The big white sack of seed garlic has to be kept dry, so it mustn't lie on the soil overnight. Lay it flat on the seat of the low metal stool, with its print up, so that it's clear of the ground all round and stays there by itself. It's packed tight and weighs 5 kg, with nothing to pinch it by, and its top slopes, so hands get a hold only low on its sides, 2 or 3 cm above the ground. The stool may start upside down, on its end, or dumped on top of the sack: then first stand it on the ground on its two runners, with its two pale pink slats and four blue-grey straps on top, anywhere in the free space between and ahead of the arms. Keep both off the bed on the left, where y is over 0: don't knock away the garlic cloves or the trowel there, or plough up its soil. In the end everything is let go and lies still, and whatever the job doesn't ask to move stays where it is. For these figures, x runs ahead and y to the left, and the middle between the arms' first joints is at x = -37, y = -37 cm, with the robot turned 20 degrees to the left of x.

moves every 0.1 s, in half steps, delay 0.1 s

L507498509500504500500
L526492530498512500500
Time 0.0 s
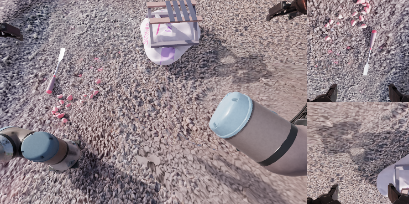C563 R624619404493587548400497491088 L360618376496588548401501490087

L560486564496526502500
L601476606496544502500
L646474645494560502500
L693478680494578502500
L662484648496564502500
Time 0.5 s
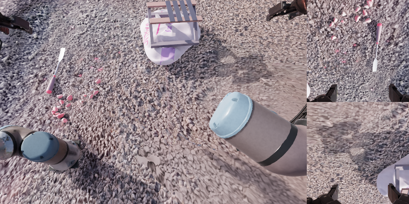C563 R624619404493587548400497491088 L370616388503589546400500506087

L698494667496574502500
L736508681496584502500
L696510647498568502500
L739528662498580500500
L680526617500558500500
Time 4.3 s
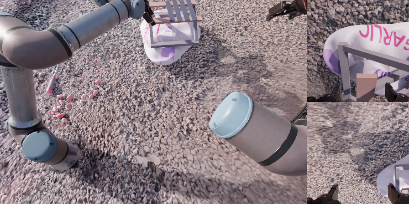C563 R624619404493587548400497491088 L499655451550587508487498599077

L510518507
L508516507
L508516505
L506514504
L506512504
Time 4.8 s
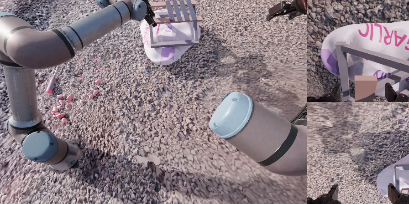C563 R624619404493587548400497491088 L500658451550587508487498599077

L506512504
L504508504
L504508502
L502506502
L502508502
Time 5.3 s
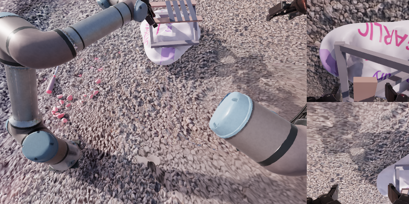C563 R624619404493587548400497491088 L501659452550587508487498599077

L502508502
L502508502
L504508502
L504510502
L504508502
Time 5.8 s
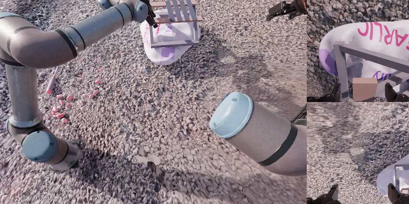C563 R624619404493587548400497491088 L502660452550587508487498599077

L504508504498500500500
L504506504
L502506502
L500504502
hold
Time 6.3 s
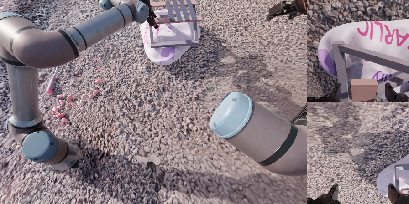C563 R624619404493587548400497491088 L502662453550587507487499599077

hold
hold
hold
L500500500500500500460
L500500500500500500460
L500500500500500500460
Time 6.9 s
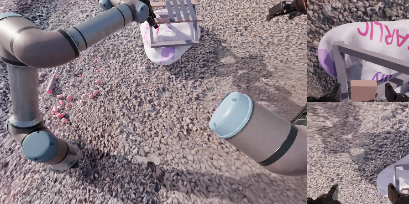C563 R624619404493587548400497491088 L502662453550587507487499599077

hold
L500500500500500500460
L500500500500500500460
L500500500500500500461
L500500500500500500462
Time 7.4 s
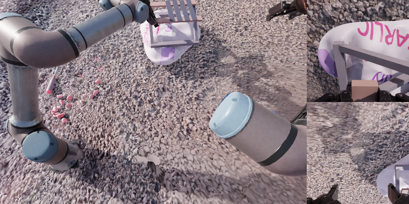C563 R624619404493587548400497491088 L502662453550587507487499599037

L500500500500500500463
L500500500500500500463
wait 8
L500488500
L500476500
L500464500
L500454500
L500448500
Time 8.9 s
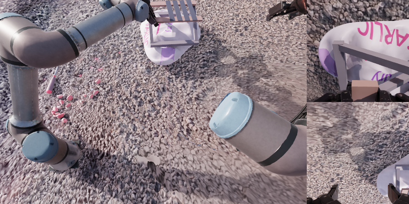C563 R624619404493587548400497491088 L502660453549587507487500599037

L500442500
L500440498
L500438500
L500450498
L500462500
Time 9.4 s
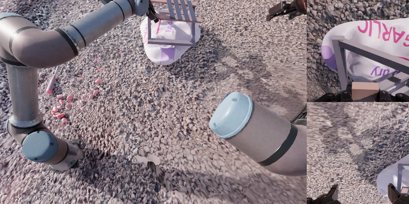C563 R624619404493587548400497491088 L502654453549587506487500599037

L500474498
L500480500
L500484500
L500486500
L500488500
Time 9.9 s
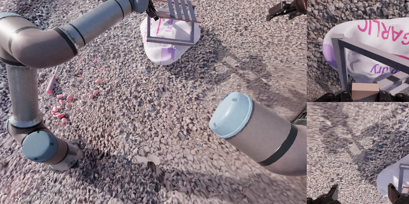C563 R624619404493587548400497491088 L502651453549587506487500599037

L500492498
L500496498
hold
hold
L500504500
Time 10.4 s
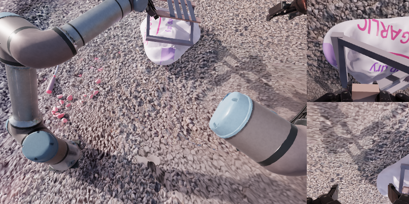C563 R624619404493587548400497491088 L502649453550587507487499599037

L500506500
L500504500
L500504500
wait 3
L500492500
L500480500
L500466500
L502456500
L502450502
L502446502
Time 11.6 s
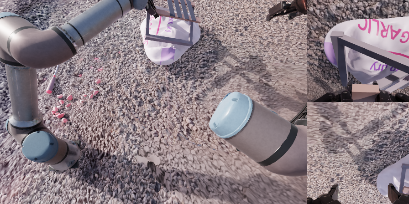C563 R624619404493587548400497491088 L502647453549587507487500599037

L502446502
L500446500
L500446500
L500446500
L500446502
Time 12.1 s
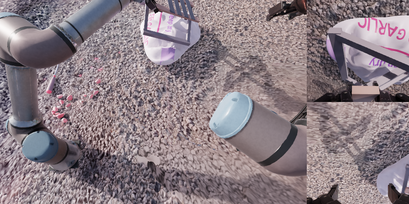C563 R624619404493587548400497491088 L502639453549587506487500599037

L502446502
L502446502
L500446502
L500444502
L500446500
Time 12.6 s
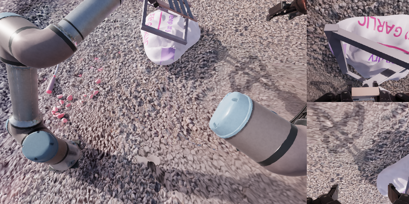C563 R624619404493587548400497491088 L502632453549587506487500599037

L500446500
L500446500
L500446500
L502446502
L502444502
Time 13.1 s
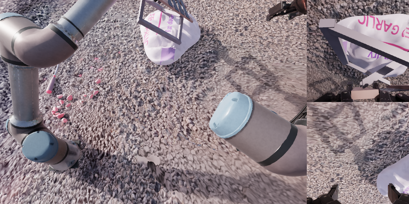C563 R624619404493587548400497491088 L502625453549587506487500599037

L502444502
L500444500
L500456500
L502458496
L505458492
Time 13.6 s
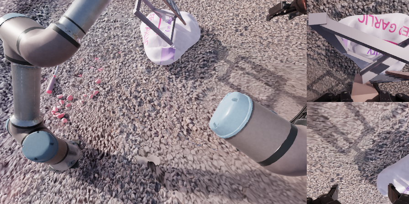C563 R624619404493587548400497491088 L502617453549587506487500599038

L511460485
L516462479500500500490
L520470471
L522480468500498502490
L525486464
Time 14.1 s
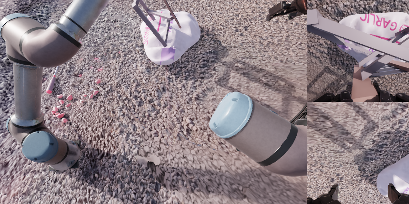C563 R624619404493587548400497491088 L504613450549587506487501599038

L525486460
L525488458
L527490458502498502490
L527492458
L527492458
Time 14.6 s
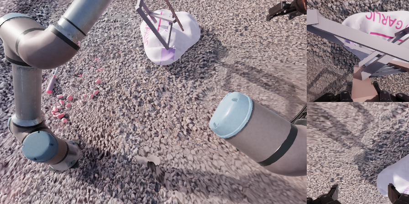C563 R624619404493587548400497491088 L508613444548588506486501599038

L525492458
L525492458502498502490
L525492458
L525492458
L527494458
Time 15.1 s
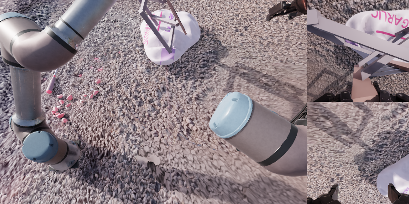C563 R624619404493587548400497491088 L512613438547588506485501599038

L527494458502498502490
L527494458
L527494458
L525494458
L525494456500498502490
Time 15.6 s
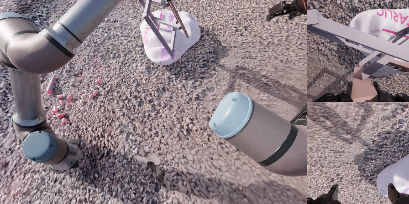C563 R624619404493587548400497491088 L516613432546589507485500599038

L525496456
L527496456
L527496456502498502490
L527496456
L527496458
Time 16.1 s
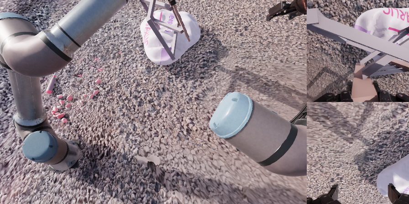C563 R624619404493587548400497491088 L520613426545589507484501599038

L527496458500498502490
L527496458
L527496458
L525496458500498502490
L525496456
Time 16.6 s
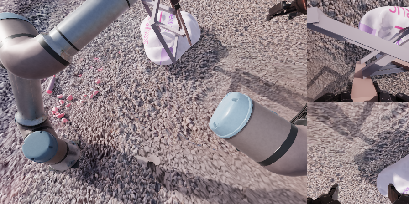C563 R624619404493587548400497491088 L524614420543590507483501599038

L525496456
L525496456502498502490
L527496456
L527496458
L527496458500498502490
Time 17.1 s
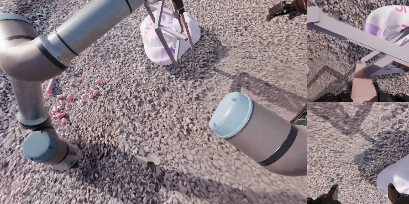C563 R624619404493587548400497491088 L528614413542590507482500598038

L527498458
L525498458
L525498458500498502490
L525500458
L525500458
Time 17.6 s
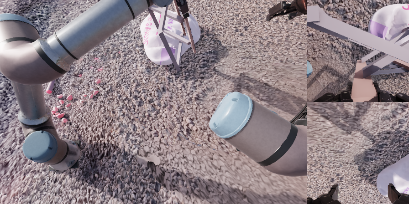C563 R624619404493587548400497491088 L532615407541591507481501598038

L525498458502498502490
L525502460
L525504460
L525508462502498500490
L525510462500498500490
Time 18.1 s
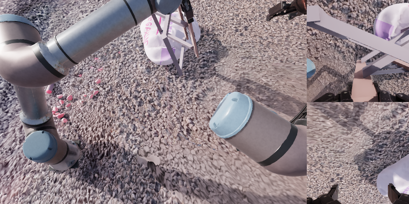C563 R624619404493587548400497491088 L536616401540591508481500598038

L525512462
L523514462500498502490
L523516462
L523518462
L523518462500498502490
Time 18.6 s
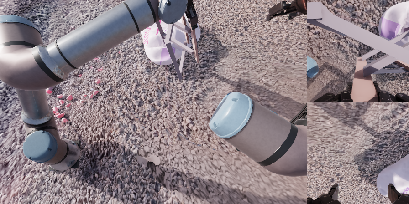C563 R624619404493587548400497491088 L539619395539592508480500598038

L523520464
L523520464
L523520464500498502490
L523520464
L523520464
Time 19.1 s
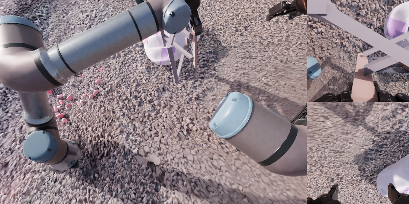C563 R624619404493587548400497491088 L543622390538592508479500598037

L523522464500498502490
L523522464
L521524463
L521524463
L521524463500498500490
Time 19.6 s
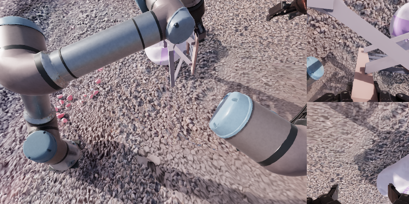C563 R624619404493587548400497491088 L546626385537593508478500598038

L523524464
L523524464500498502490
L523524464
L523524464
L523526464
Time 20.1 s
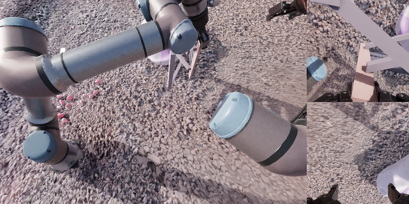C563 R624619404493587548400497491088 L550630379536593508478500597039

L523528464500498502490
L523528464
L523530464
L523530464
L523530466500498502490
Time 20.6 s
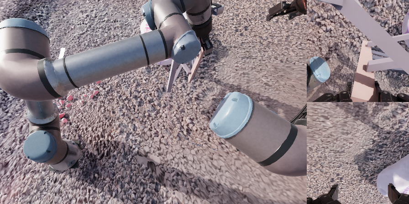C563 R624619404493587548400497491088 L553634374536593508477500597041

L523530466
L523530466
L523530464
L523532464500498502490
L523532464
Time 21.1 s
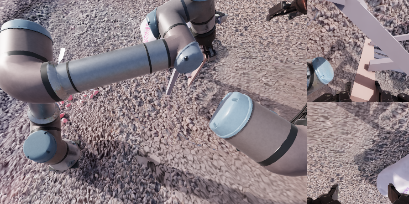C563 R624619404493587548400497491088 L556638369535593508476500597042

L523532464
L523532464500498502490
L518524471
L514526473
L508530475
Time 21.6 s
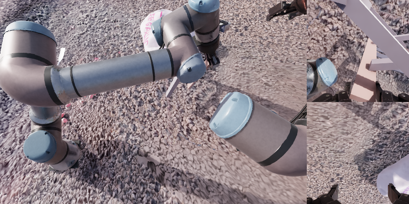C563 R624619404493587548400497491088 L559643364534594509475500597043

L500534478
L491538479
L485536483
L477532486
L469534490
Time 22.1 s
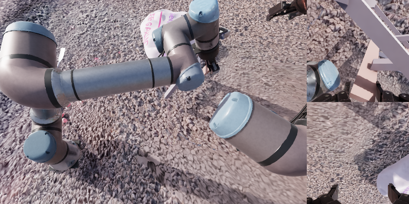C563 R624619404493587548400497491088 L559647360534594508476500597045

L465534491
L456532495
L454528495
L452522495
L450518492
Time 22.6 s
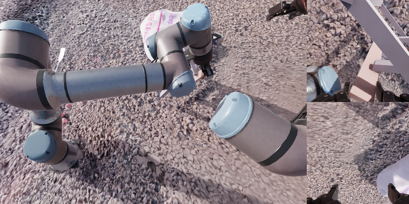C563 R624619404493587548400497491088 L554652358534594508476501597047

L460514495
L458514495
L456514495
L452516495
L450516494
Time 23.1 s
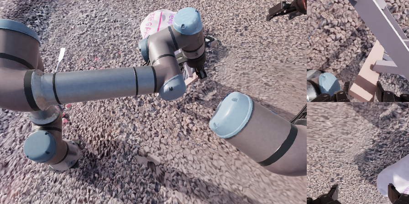C563 R624619404493587548400497491088 L549653357535593508476501597048

L448516494
L448516494
L446516494
L446516494
L446516494
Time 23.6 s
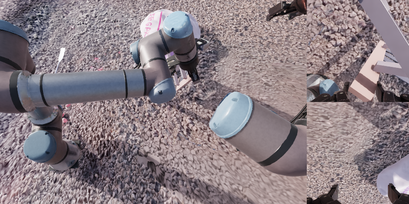C563 R624619404493587548400497491088 L542655355535593508476501597048

L446516494
L451510490500498502465
L451512490500498502470
L449514486502498504485
L500500500500500500500
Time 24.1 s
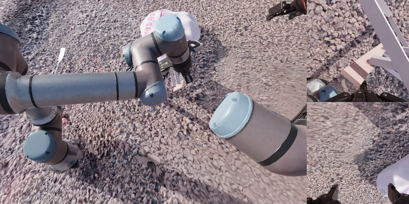C563 R624619404493587548400497491088 L537656354534594508475501597000

L500500500
L512498505
L512498505
L508500503
L504500502
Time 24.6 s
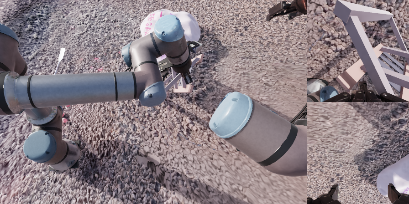C563 R624619404493587548400497491088 L536656353534594508475501597000

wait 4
L500500500
L502500500
L504500500
L506500498
L508500499
L508500499
L510500497
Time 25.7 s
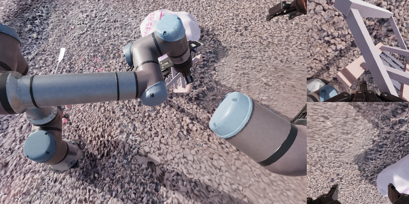C563 R624619404493587548400497491088 L537656354534594508475501597000

L510500497
L510500497
L508500497
L506500498
L504500498
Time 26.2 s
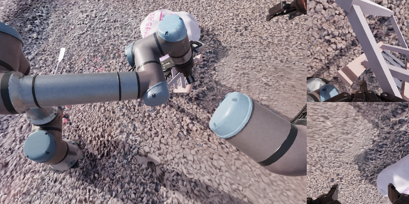C563 R624619404493587548400497491088 L539656353534594508475501597000

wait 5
L502488496
L505478492502498502500
L505466488
L507460484502496502500
L505464488
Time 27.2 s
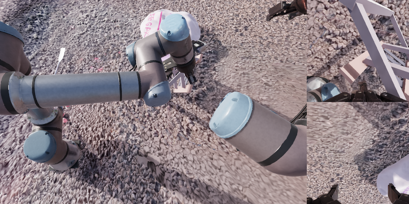C563 R624619404493587548400497491088 L540654352534594509475500597000

L498466494508486507500
L494470502513478511500
L487472507519468515500
L485474513525462520500
L483474515526456522500
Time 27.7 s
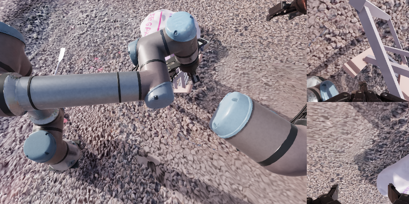C563 R624619404493587548400497491088 L539650352528595516467494594000

L481476517528454524500
L481478517528454524500
L479478519528454524500
L479478519528454524500
L479478519528454524500
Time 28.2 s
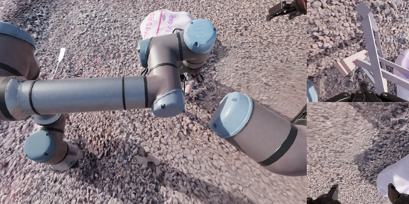C563 R624619404493587548400497491088 L537646354511594534448476582000

L479476517528454524500
L479476517528454524500
L485482513523464520500
L489488509515476513500
L494492506510486507500
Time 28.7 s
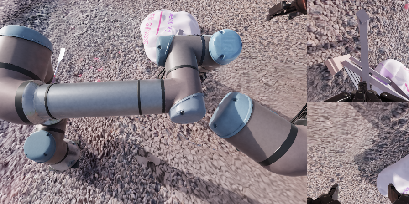C563 R624619404493587548400497491088 L534643357490588547435459564000

L498496504506494504500
hold
hold
hold
hold
